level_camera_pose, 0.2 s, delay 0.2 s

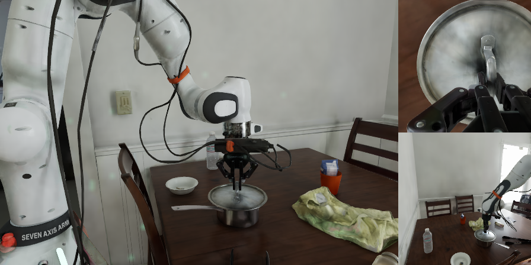R 108 358 781, 0 100 1, -99 0 15, 12. Camera 476, -1 22 98, 100 4 0
R527589445500600501401500515012

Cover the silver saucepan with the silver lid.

R527589445500600501401500515004
